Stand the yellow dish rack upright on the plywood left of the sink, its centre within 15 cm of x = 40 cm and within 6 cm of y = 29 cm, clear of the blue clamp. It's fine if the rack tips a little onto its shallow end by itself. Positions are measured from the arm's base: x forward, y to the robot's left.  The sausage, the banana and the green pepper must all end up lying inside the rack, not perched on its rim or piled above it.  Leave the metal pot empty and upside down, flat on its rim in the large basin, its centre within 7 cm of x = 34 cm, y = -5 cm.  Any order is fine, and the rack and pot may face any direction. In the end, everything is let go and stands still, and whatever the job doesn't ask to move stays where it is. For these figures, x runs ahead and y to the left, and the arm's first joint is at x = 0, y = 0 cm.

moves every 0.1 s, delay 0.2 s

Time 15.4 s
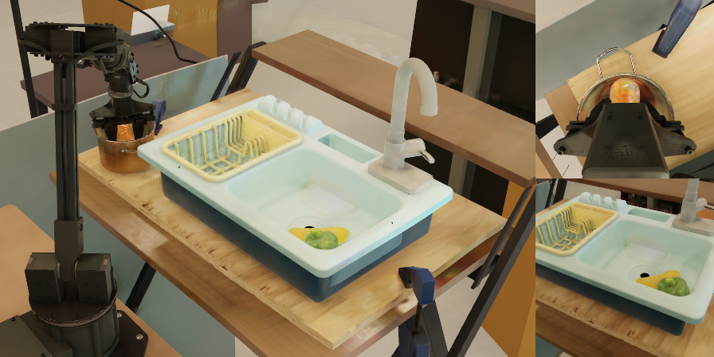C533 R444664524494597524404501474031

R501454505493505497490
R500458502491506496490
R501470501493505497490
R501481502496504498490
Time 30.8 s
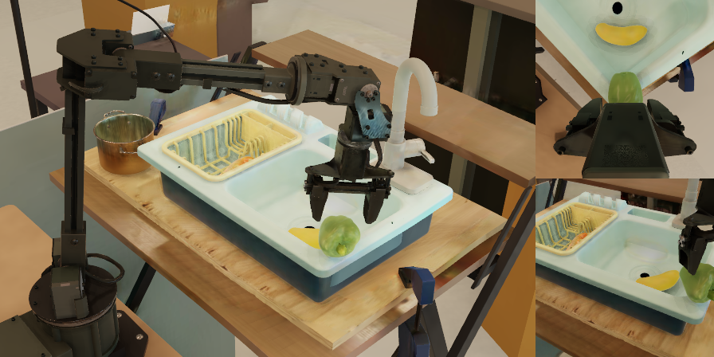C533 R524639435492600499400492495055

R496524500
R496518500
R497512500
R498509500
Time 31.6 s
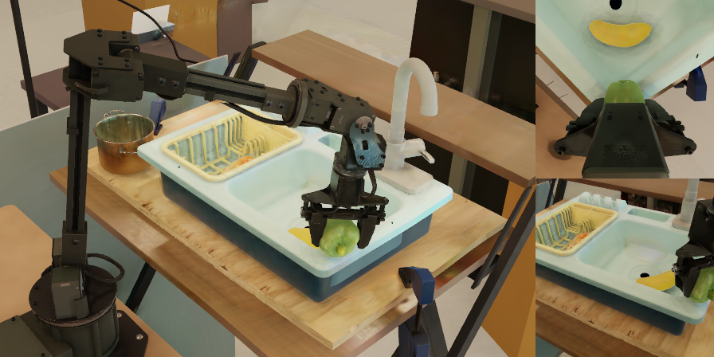C533 R523649435492600499400492495047

R499504499499500501460
R498499500
R499493501
R500484501
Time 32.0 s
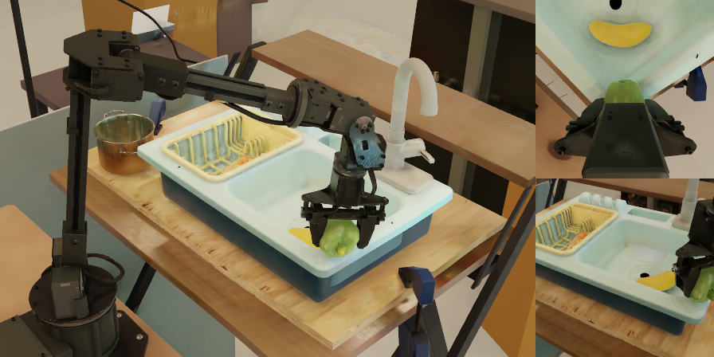C533 R523649435492600499400492495046

R502476501
R502477500500501498490
R501483500
R500489500
R500492500
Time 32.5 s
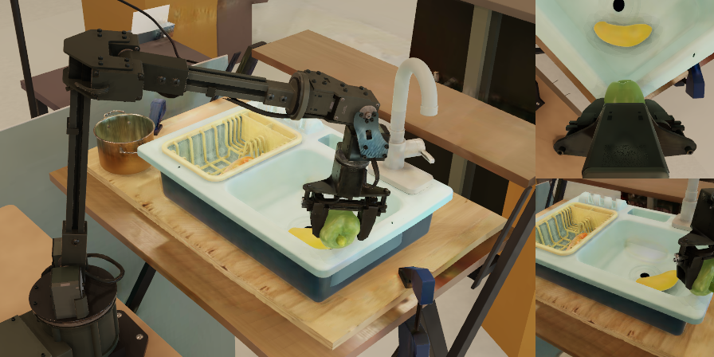C533 R523645435489599499401489495046

R500493500
R500493500
R500493500
R500493500
R500496500
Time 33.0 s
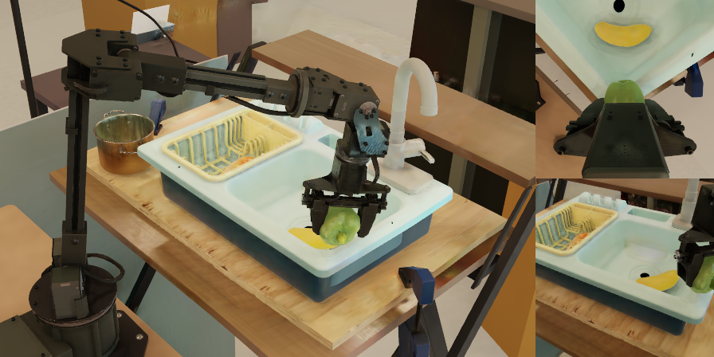C533 R523644435490599499401490495046

R500497500
hold
hold
hold
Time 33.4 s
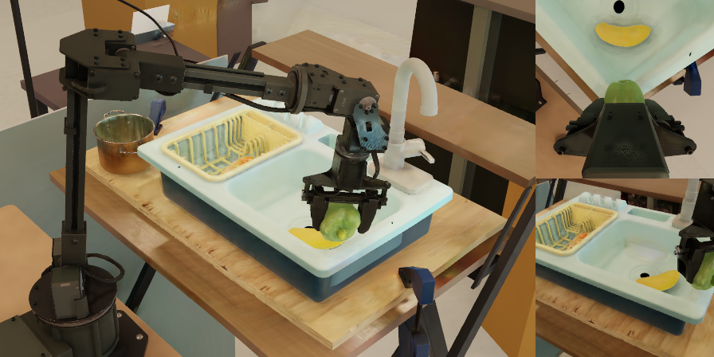C533 R523643435490600499401490495046

hold
R494500508500503501490
R487500517500506501490
R480501525500508501490
R477502530501509501490
R476504531501509501490
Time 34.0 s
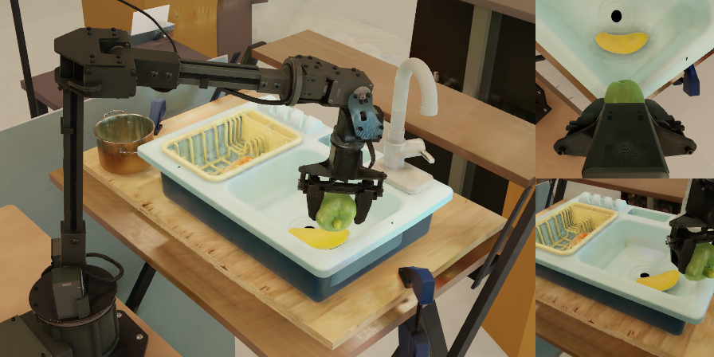C533 R521641439492600499400492504046

R483502521501505501490
R484502522501505500490
R480503527501509500490
R477504532502508501490
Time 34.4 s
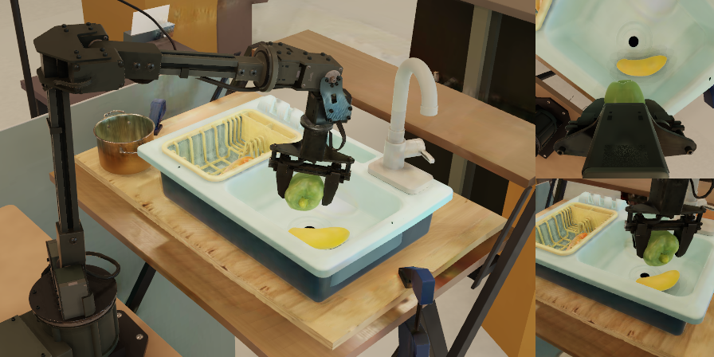C533 R512641449489599500402489516046

R484503523502505500490
R484503522501506500490
R480503527501509501490
R476504532501509501490
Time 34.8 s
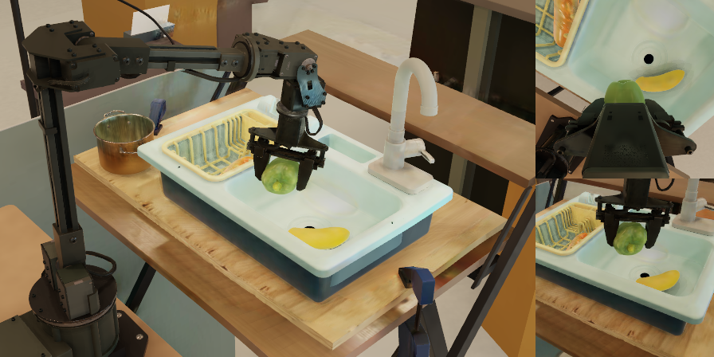C533 R505641459489599501405489529046

R483504522501505500490
R483504522501504500490
R480503527501509501490
R476504531501509501490
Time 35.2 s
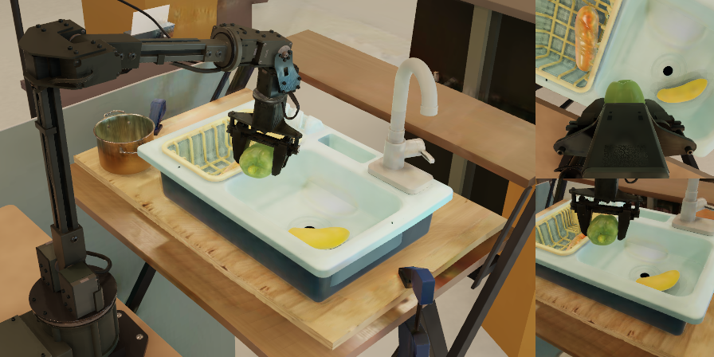C533 R498642469489599502409489541046

R483504523501505501490
R484504523501505501490
R481504528501510501490
R477504532502509501490
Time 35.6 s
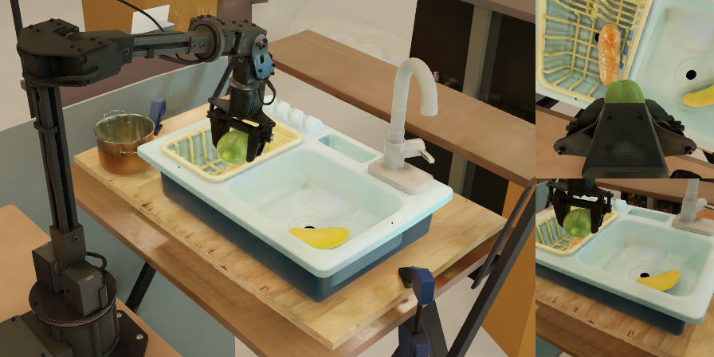C533 R490642477489599504416489552046

R484504524502505500490
R485514521501504500490
R483523523500507501490
R483524520499505502490
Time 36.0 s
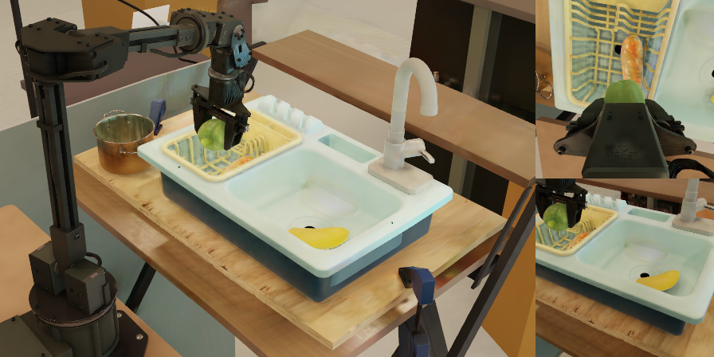C533 R483642486490599507423488563046

R488527511
R494527505
R496526501
R496523500
